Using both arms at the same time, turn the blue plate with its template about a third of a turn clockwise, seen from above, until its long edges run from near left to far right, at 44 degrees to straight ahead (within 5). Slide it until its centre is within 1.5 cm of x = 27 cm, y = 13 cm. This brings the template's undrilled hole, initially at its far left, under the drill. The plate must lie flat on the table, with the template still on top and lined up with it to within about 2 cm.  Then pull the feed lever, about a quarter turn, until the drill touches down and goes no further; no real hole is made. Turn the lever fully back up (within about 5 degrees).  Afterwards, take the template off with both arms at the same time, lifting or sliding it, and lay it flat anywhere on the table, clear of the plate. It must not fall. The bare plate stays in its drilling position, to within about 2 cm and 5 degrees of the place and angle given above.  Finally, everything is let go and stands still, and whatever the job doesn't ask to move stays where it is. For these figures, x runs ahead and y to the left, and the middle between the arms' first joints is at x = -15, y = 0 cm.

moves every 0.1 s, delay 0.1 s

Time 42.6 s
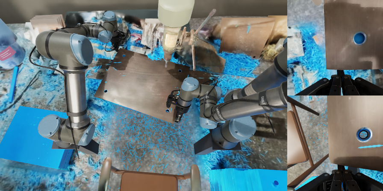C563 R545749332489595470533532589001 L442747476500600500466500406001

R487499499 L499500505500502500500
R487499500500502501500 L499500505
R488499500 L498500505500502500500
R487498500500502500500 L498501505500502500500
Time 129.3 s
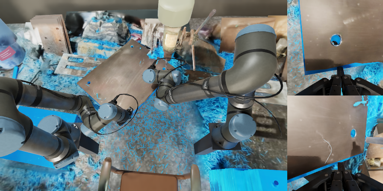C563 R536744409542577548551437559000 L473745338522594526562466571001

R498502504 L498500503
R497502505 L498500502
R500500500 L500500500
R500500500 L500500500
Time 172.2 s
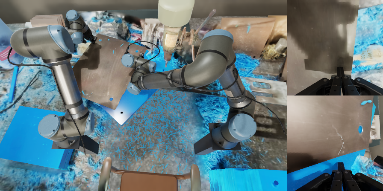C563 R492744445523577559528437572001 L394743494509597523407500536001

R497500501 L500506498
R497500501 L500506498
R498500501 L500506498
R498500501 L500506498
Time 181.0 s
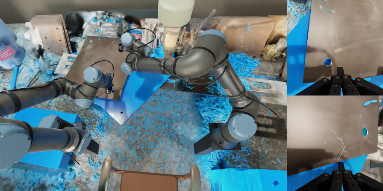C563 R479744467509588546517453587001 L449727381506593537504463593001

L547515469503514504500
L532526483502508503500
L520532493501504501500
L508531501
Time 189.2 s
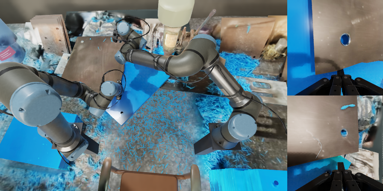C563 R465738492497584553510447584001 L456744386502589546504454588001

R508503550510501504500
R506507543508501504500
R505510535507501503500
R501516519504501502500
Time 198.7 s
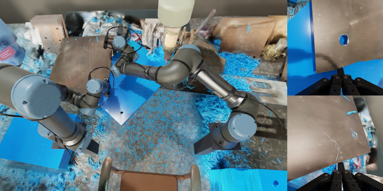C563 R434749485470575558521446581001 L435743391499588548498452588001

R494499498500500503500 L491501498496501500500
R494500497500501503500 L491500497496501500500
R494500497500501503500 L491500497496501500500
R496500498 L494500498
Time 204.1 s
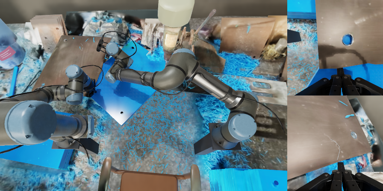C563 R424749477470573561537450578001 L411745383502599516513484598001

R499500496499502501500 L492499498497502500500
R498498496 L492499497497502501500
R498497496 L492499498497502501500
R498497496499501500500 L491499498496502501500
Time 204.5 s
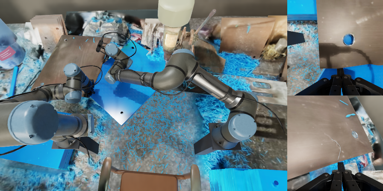C563 R423750475471573561539451578001 L408745381502599511516489598001

R499497496 L491500498497502501500
R499497496499502499500 L491499498497502501500
R498497496 L492499498497501501500
R498497496499502500500 L492499498496502501500
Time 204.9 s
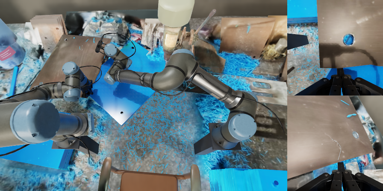C563 R423750473473574561540451578001 L405745380501600507518493598001

R498497496 L492499497496502501500
R498497496499502500500 L491500497497502501500
R498496496 L491499498497501501500
R498496496499502500500 L491499498497502501500
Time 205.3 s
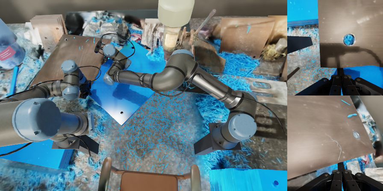C563 R422750472474575561542452577001 L402745379500600502520498598001

R498497495 L492499497497502500500
R498497495499502500500 L491500497497502500500
R498495496 L491499498497502501500
R499496496499502499500 L491499498497502501500
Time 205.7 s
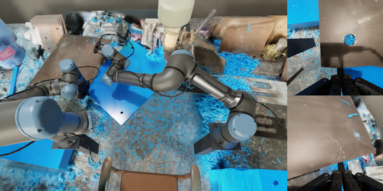C563 R421750470475576560543453577001 L399745377500600498523502597001

R499496496 L492499498497502501500
R498496496 L492500498497501501500
R499496498 L494500500
R499496498500501500500 L494500500499501501500
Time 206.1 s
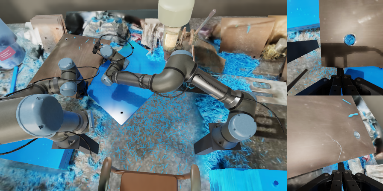C563 R421750469476576560543453577001 L397745376499600494525506597001

R499496497499502500500 L495499499499502500500
R499497497 L494499499498502501500
R499497498 L495499499
R499497498 L495500500498501501500
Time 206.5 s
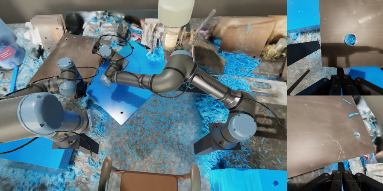C563 R420750468478577560545454577001 L395745376498600492527508596001

R499497498500501500500 L496500499
R499497498 L496500499
R499496499 L496500500499500500500
R499497499 L497501499
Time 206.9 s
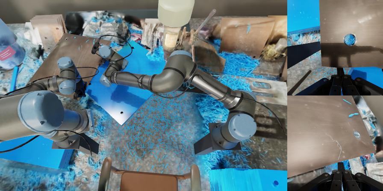C563 R420750467478577560545454576001 L394745375498600491527509596001

R499497499 L497502499499501501500
R499497499499501500500 L497501500
R500497499 L497502500499501501500
R500497499 L497502499
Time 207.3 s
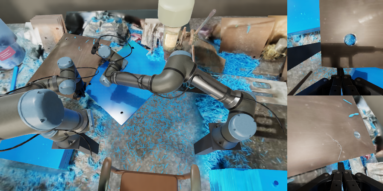C563 R420749466479578559546454576001 L393746375497599490528511595001

R500499499 L497501499
R499498499 L497500500
R499498499 L498501499499501500500
R499498499 L498502499
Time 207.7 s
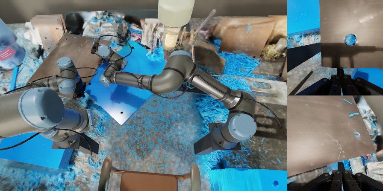C563 R420749466479578559546454576001 L392746375497599489528512595001

R500498499 L497502499
R500498498500501500500 L497501500499500500500
L498501500
hold
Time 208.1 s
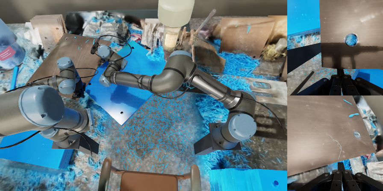C563 R420749465479578559546454576001 L391747374497599487529513595001

hold
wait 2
R499499500 L498501500499501501500
R499499499499500500500 L496502500498501501500
R499500498 L495503499
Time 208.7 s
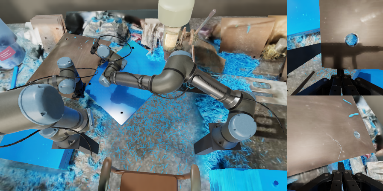C563 R419748465479578559547454576001 L391747374496599486530515594001

R499501497498501501500 L496503499498501501500
R499500498 L496503498
R499500497 L496504498
R499500497 L495503499499501500500
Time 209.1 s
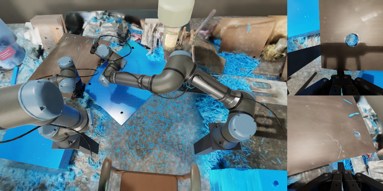C563 R419749464479579558548456576001 L389748374495599484530516594001

R499500497499501500500 L495504498
R499501496 L495504497497502500500
R499500496498501500500 L494505497497502499500
R499501495 L493505497497502499500
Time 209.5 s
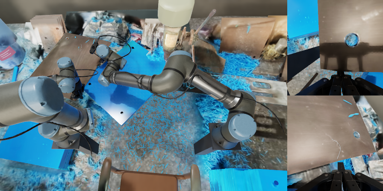C563 R419748464480579558548457576001 L388749373495598482532518593001

R499501495498501500500 L493505498498501499500
R498500495 L493503497498502498500
R498501494498501500500 L493502496498502497500
R497501494498501500500 L492501496498502496500
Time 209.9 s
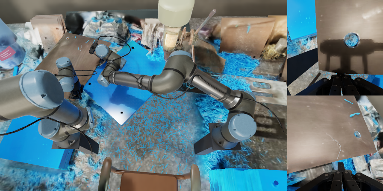C563 R418748462480580556549458576001 L385751373496598480535520592001

R498500495497502500500 L493501497498502496500
R497500495 L493500497498502496500
R498503494498501500500 L493500497499502496500
R498504494498501501500 L492499497499502497500
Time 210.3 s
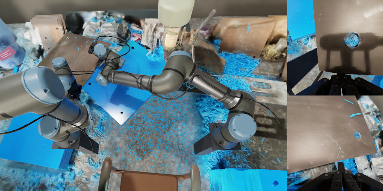C563 R417747460481582555551460577001 L382751371501597477538521590001

R498503494 L492500497499502497500
R498502495498501501500 L493500497498502496500
R498501494498501500500 L492500498498502496500
R498502494497501500500 L492499498498502496500
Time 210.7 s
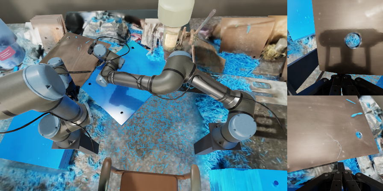C563 R417748458481583553552463577001 L379751370504597476541520589001

R497501494498501501500 L492499498498502496500
R497502495498501501500 L492499498499502497500
R498502495498502501500 L492500499499502497500
R498501495 L492500498499502498500
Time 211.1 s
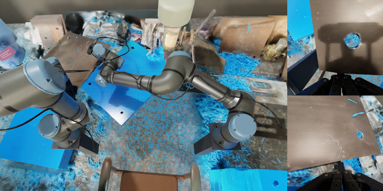C563 R416748456481584551554465577001 L376751370508596474545520587001

R498503494498501501500 L492500498499502498500
R497503494 L492500498
R497502494498501501500 L491500499500502499500
R497501495 L491500499
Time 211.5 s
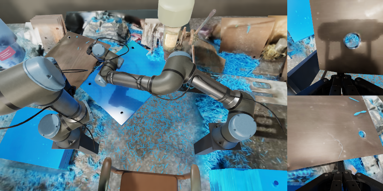C563 R415748454481585550555467577001 L373751369509596473547520586001

R497501495498502501500 L491500499500503500500
R497502495 L492500498
R497503495497501501500 L491500499500503500500
R498504494 L492500499
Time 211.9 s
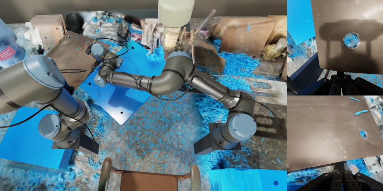C563 R414747453480585548557470577001 L370751368508596472550520585001

R498504495497501501500 L492501499500502500500
R499505495 L491500499
R498504495498501501500 L491500499500502500500
R498504495498501501500 L491500498500502500500
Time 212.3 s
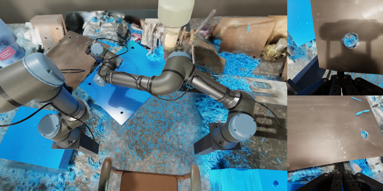C563 R413747451480586546558472577001 L367751368508596472551520583001

R497504495497501501500 L492500499500503500500
R497503495 L491500499
R497503495498501501500 L492500499500502500500
R498505494 L491500499
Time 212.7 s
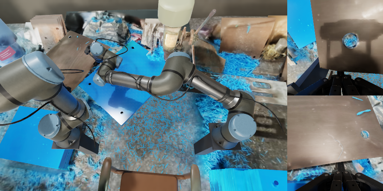C563 R412747450479587544559475577001 L364751367507596472554520582001

R498505494498501501500 L491500500500502500500
R497504495498501501500 L491500499500502500500
R497503495497501501500 L491500500500503500500
R497502496498501501500 L491500499
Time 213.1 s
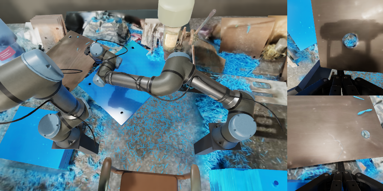C563 R410747448478588543561478576001 L361751367506596472556520580001

R498506495498501500500 L491500499500502500500
R498506495498501501500 L491500500
R497506494497501501500 L491500500500502500500
R498505494 L491500500500502500500
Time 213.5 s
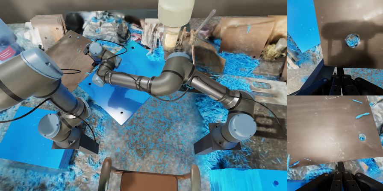C563 R410748446477589541562481576001 L358751367506596471558520579001

R497503495498501501500 L491500500500503500500
R499505496 L494500500
R498504497 L494500500
R498504497499501500500 L494500500500501501500
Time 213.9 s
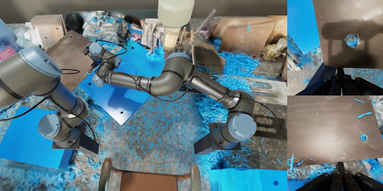C563 R409748445477589539563483576001 L356751367505596471560520578001

R498504497 L494500500
R499506496498501501500 L495500500
R499506497 L495500500501501500500
R499505497 L495500501
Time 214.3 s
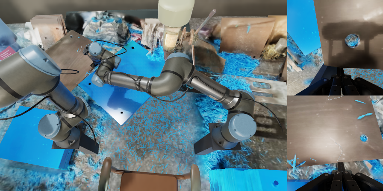C563 R408748444476589538564485576001 L354751366504596471560521577001

R499502498499501500500 L495500501
R499503498 L497500500500501500500
R499503497 L496500500
R499506498499500500500 L497500500
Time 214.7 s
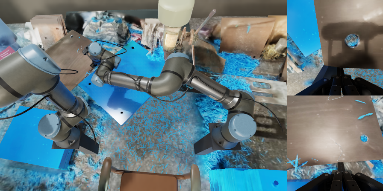C563 R407747443476589538564485575001 L352751366504596471561520576001

R500506497 L496500501
R499505498 L497499501500501500500
R500505499499500500500 L496499501
R499503498 L497500500
